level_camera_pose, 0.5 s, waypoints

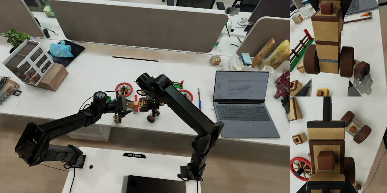R 50 687 388, 1 96 29, 3 29 -96, 31. L -50 735 387, 93 28 23, 14 31 -94, 41. Camera 888, 2 85 52, 100 -2 0
R513672347501596529503529404031 L488684347593528523514531406041

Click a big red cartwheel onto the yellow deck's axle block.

R543679352484596525457516411000 L487685347593529524514532406042
